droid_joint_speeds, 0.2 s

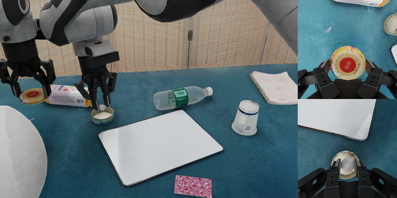R joints 44 51 -15 -76 13 112 128, 566 129 65, -20 -12 -97, -56 83 1, 27. L joints 17 8 -11 -135 2 143 -32, 508 303 143, 0 -1 -100, -14 -99 1, 70. Camera -158 51 522, 85 -8 -53, -9 -100 0

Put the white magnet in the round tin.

[-0.01, 0.05, 0.01, -0.02, 0.03, 0.06, -0.02, 1.00, 0.00, 0.00, 0.00, 0.00, 0.00, 0.00, 0.00, 0.65]
